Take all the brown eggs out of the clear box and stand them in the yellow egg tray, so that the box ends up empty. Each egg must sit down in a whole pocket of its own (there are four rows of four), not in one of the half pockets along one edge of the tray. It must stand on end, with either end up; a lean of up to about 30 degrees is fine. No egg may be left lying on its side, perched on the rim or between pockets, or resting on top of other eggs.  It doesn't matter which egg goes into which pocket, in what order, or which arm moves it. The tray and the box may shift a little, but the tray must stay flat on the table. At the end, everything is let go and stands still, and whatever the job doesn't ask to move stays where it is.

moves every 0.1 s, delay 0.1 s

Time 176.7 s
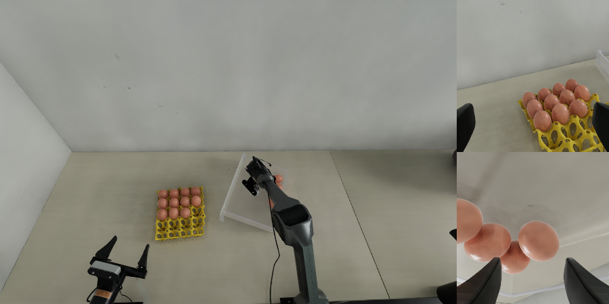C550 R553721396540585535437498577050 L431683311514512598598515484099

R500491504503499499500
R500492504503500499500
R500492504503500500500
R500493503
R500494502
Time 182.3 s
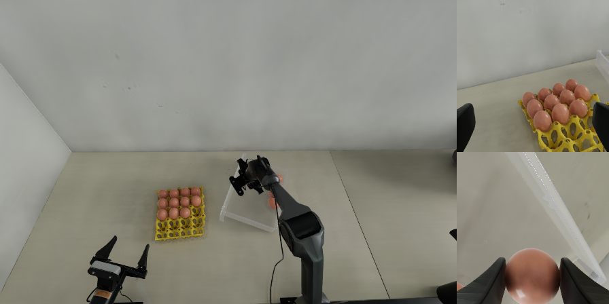C550 R524710384489594532447467578042 L431683311514512598598515484099

R462494483493509523500
R463494483491508523500
R463495482488507521500
R464495480485507520500
R463496478483506519500
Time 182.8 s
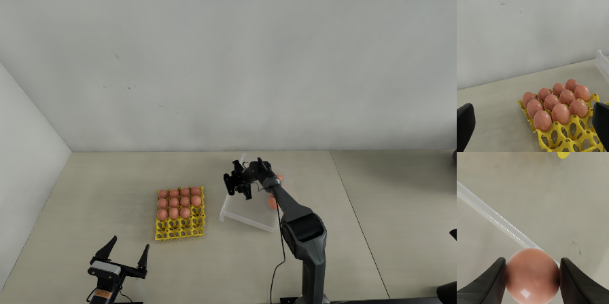C550 R513709379468591525465464587042 L431683311514512598598515484099

R462497478482506519500
R460499477481506518500
R459499477480505518500
R458499476479504516500
R457499475478502515500
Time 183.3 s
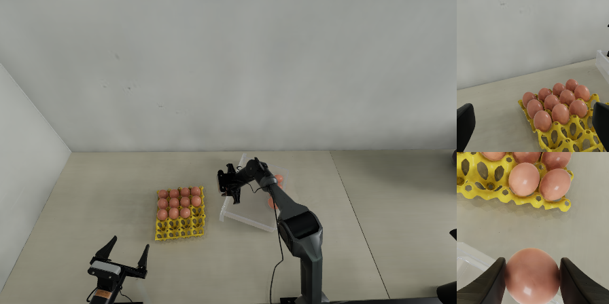C550 R498709371447585506481482597042 L431683311514512598598515484099

R457499474478501515500
R459499475479501515500
R469499481484500511500
R473499484487501511500
R476499485489502511500
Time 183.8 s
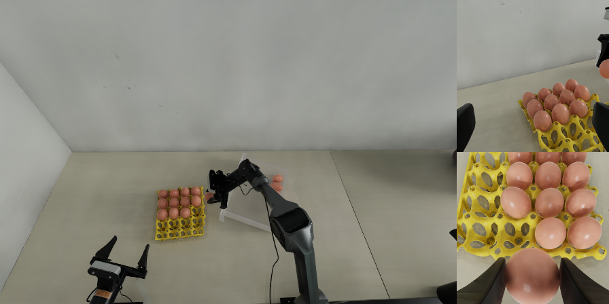C550 R486710363436576488485502599042 L431683311514512598598515484099

R477500486490502511500
R481501487491502509500
R484503489493502508500
R486504491495503507500
R487504493496504507500
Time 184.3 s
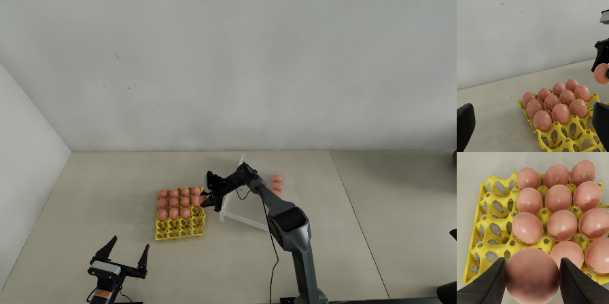C550 R480710359427567483488512599042 L431683311514512598598515484099

R488504494497504507500
R488503494497504507500
R488502494497504507500
R490500495498503506500
R493499497499501504500
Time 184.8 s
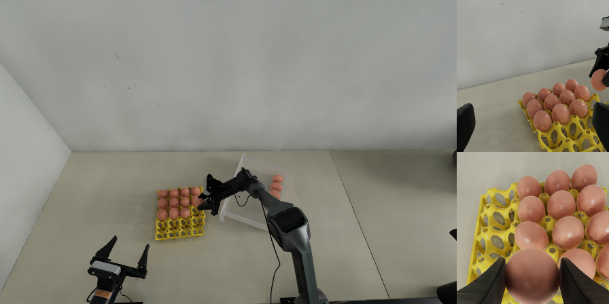C550 R476713357422560485493516598042 L431683311514512598598515484099

R495498498
R496498498
R496498498
R496498498
R496498498
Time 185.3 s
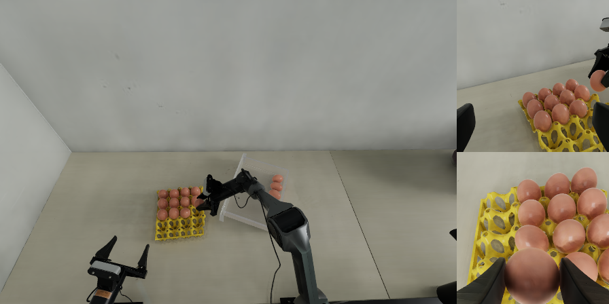C550 R476713357421559485493516598042 L431683311514512598598515484099

R497499498
R499500498
hold
hold
hold
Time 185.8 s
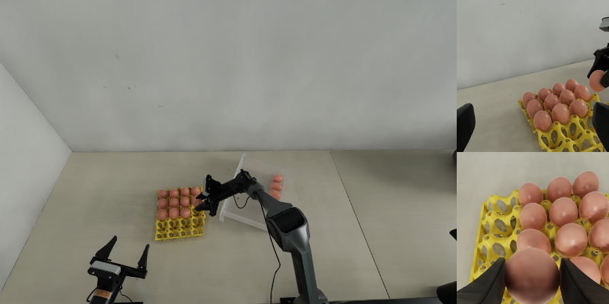C550 R475712357420558485493516598042 L431683311514512598598515484099

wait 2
R496509499500504500500
R491518497500507500500
R489524497501508500500
R490524498501507500500
R494520500501504500500
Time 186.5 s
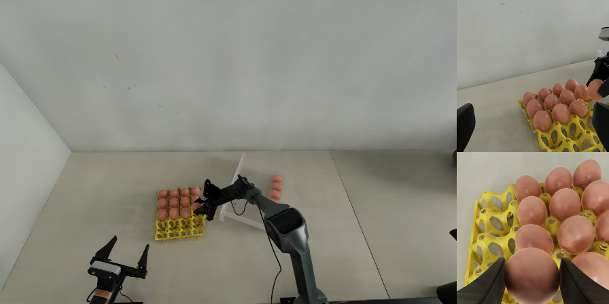C550 R473718355420558489499517599042 L431683311514512598598515484099

R497518501
R499514501
R500511501
R500507501
R501506500
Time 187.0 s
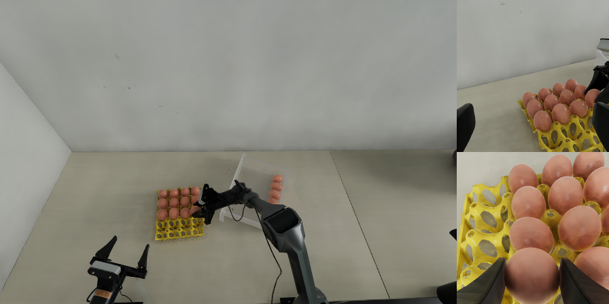C550 R471724355419558492501516599042 L431683311514512598598515484099

R501504500500500500514
R501503500500500500506
R501503500
R500504500
R500503500
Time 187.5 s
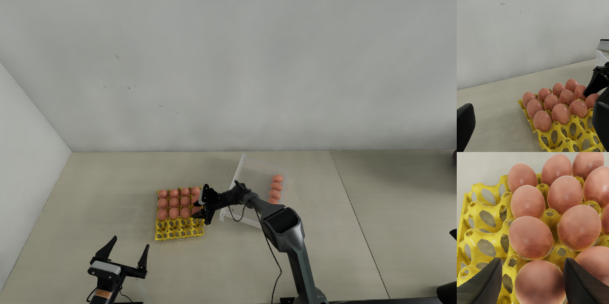C550 R471724355419558492501515599049 L431683311514512598598515484099

R500502500
R501502500
R502494502
R504486504
R506476506
R508465507
R518463511503498496500
R528468514505496492500
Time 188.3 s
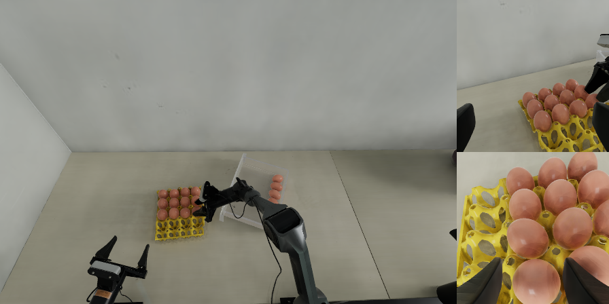C550 R474718357420560492502516599049 L431683311514512598598515484099

R537478517507494485500
R543486518507492481500
R545490518507492481500
R545492518507493482500
R544495517506494484500
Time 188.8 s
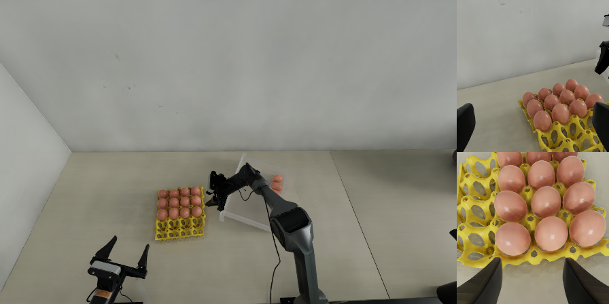C550 R487713364434575491495507600049 L431683311514512598598515484099

R544497518508496484500
R544499518509497484500
R540499517509498486500
R541496519510498486500
R542494520512498486500
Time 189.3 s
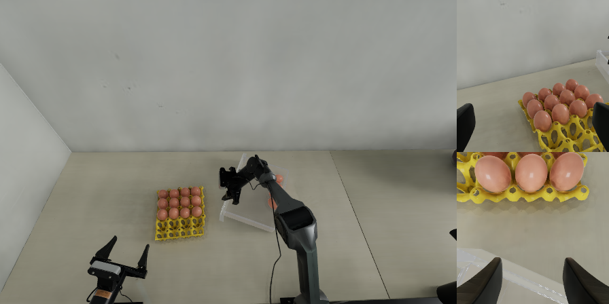C550 R503714371451587496489499599049 L431683311514512598598515484099

R540492519512498487500
R541492520513497487500
R542493521513496486500
R539494521512496487500
R541494523512496486500
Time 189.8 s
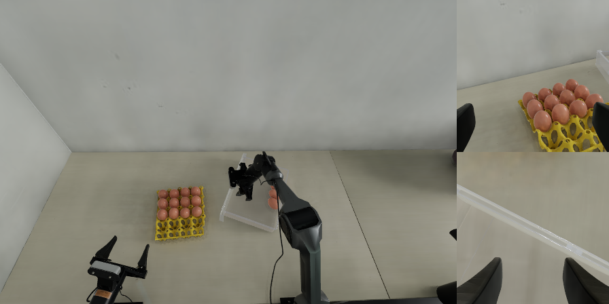C550 R520715378469595505482488598049 L431683311514512598598515484099

R543493524513496485500
R540493523512496486500
R541494524511496485500
R542494524511495484500
R540495523510495485500
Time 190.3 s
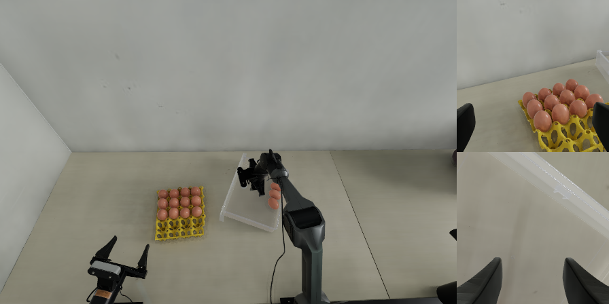C550 R533715385484598515473481594049 L431683311514512598598515484099

R542498523508495483500
R544499524507494481500
R536498520506495484500
R536498517504495483500
R534498516503496483500
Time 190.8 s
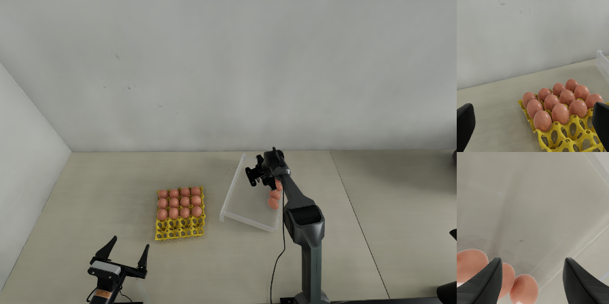C550 R548716393503597522461481590049 L431683311514512598598515484099

R530498515503496484500
R528498512501497485500
R525498510500497486500
R522497508500498487500
R519497507500498488500
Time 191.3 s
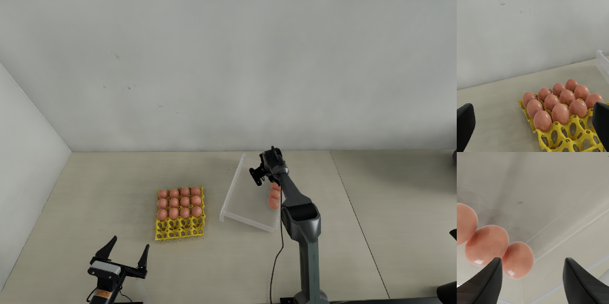C550 R557718398520595525452487587049 L431683311514512598598515484099

R515496506500499490500
R511496505501498490500
R510497505502497489500
R511497505503497488500
R510499505503497488500
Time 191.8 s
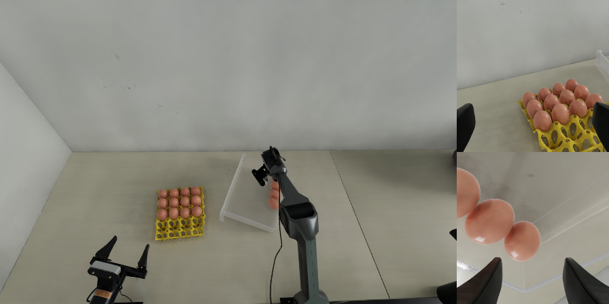C550 R563719400534591526448495585049 L431683311514512598598515484099

R508499504503498491500
R505498504502499495500
R502496504502500497500
R501495504
R501494504
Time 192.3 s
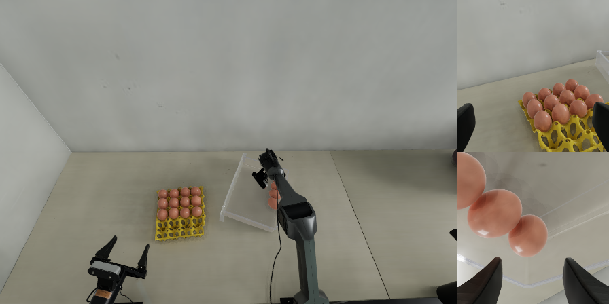C550 R564720400539588526446499584049 L431683311514512598598515484099

R501493504
R501494503
R501496502
R500497501
R500498500
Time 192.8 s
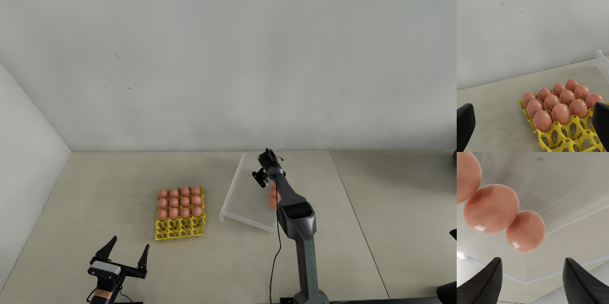C550 R565719401540587528446498584049 L431683311514512598598515484099

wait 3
R503510501496498501500
R507519503492495502500
R505519503492495501500
R508524500491496501500
R508524499492497501500
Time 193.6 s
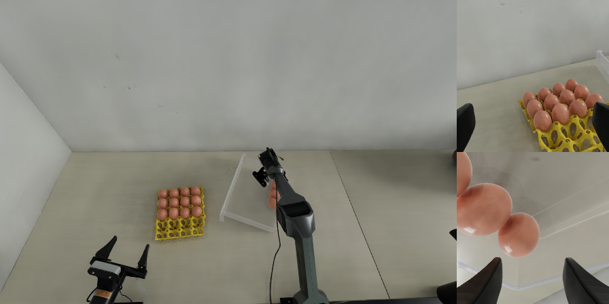C550 R565722403538588526442501582049 L431683311514512598598515484099

R507523500492497502500
R505518499494498502500
R504516498495499501500
R504514498497500501500
R504514499
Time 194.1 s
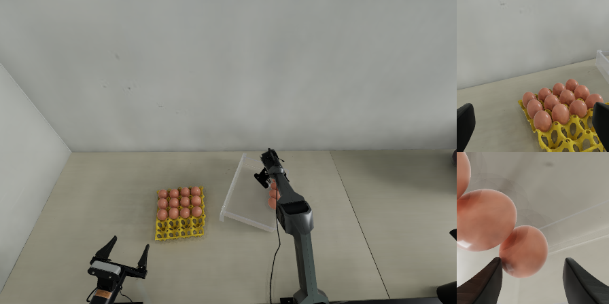C550 R567728403537590522440506580049 L431683311514512598598515484099

R504515499
R503513499
R503513499
R503513499
R503512499
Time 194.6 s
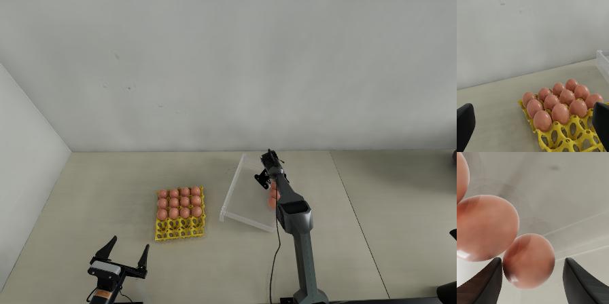C550 R567730403537590521440507580049 L431683311514512598598515484099

R503511499
R502509499
R502509499
R502508499498501501495
R502508499499501501495
